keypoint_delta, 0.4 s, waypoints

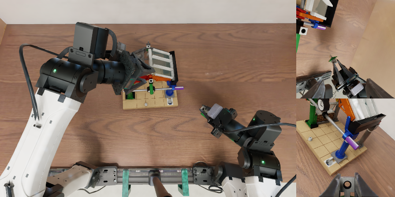R 197 589 166, -61 39 69, 60 -33 72, 14. L -2 454 229, 77 59 23, 49 -79 37, 45. Camera 784, 0 94 33, 100 0 0

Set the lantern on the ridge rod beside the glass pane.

R470485510496482504476488484 L488503476503487505518488475
